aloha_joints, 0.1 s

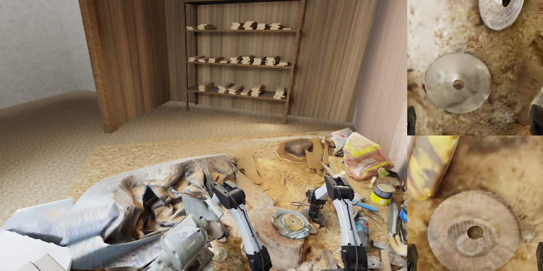R joints -6 143 85 -23 6 28, 442 -261 -114, 13 -12 -98, -58 -82 2, 97. L joints 34 132 65 -24 17 15, 313 343 -99, 14 -25 -96, 30 -91 28, 94. Camera -621 455 998, 91 -3 -41, -3 -100 0
[0.587, 2.308, 1.135, -0.417, 0.292, 0.258, 0.96, -0.109, 2.495, 1.482, -0.407, 0.104, 0.493, 0.98]

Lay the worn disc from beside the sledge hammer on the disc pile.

[0.598, 2.356, 1.125, -0.397, 0.265, 0.259, 0.97, -0.109, 2.495, 1.482, -0.407, 0.104, 0.493, 0.99]
